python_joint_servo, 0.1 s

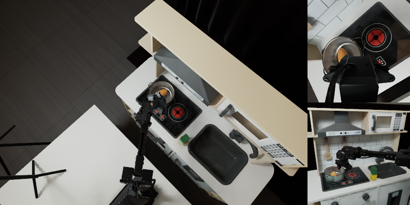R joints 34 9 -2 -24 63 85, 355 173 80, 49 -10 -87, -62 -74 -27, 32. Camera 113 12 993, 23 20 -95, 65 -76 -1
arm.servo_j([0.597, 0.154, -0.038, -0.410, 1.103, 1.481])
arm.gripper.move(0.032)

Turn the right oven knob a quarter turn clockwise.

arm.servo_j([0.522, -0.072, 0.208, -0.258, 0.810, 1.418])
arm.gripper.move(0.033)
